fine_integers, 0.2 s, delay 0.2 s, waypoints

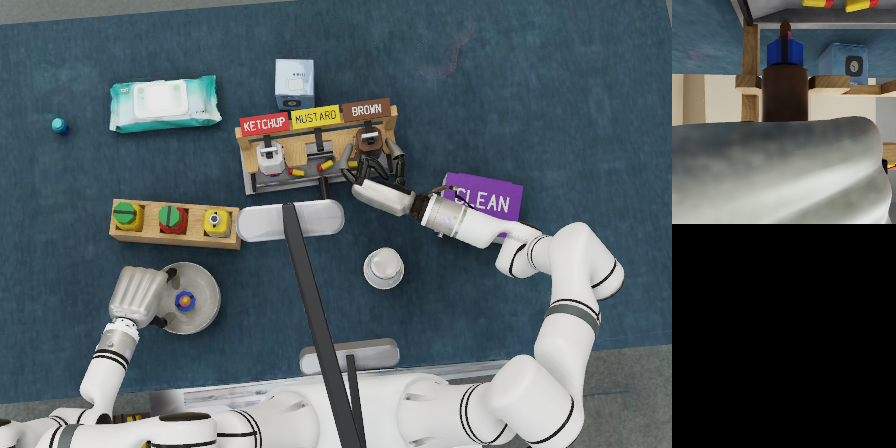R 461 -80 151, 90 2 -44, -3 100 -1, 58, tips -21 88 129, -33 140 146, -32 81 87, -42 81 67, -56 83 54. L 238 303 64, -11 -41 -91, 97 -26 0, 41, tips -3 91 124, 13 131 146, 18 80 84, 35 78 77, 50 82 63. Camera 63 27 1569, 18 -2 -98, -11 -99 0
46133,-7975,15090,-310,20235,99,5766,-2057,8781,12857,-3295,14035,14572,-3215,8052,8687,-4230,8141,6698,-5626,8341,5444,23837,30301,6368,22463,17310,-4998,4114,-297,9125,12409,1274,13132,14624,1812,7998,8411,3516,7845,7696,5007,8223,6329

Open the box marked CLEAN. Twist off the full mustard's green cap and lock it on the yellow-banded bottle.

42834,-8272,16592,-343,20336,3,6305,-2035,8855,12781,-3295,14035,14572,-3215,8052,8687,-4230,8141,6698,-5626,8341,5444,24201,30578,10729,22426,17323,-4932,4918,-318,9236,12257,1273,13148,14626,1812,7998,8411,3516,7845,7696,5007,8223,6329
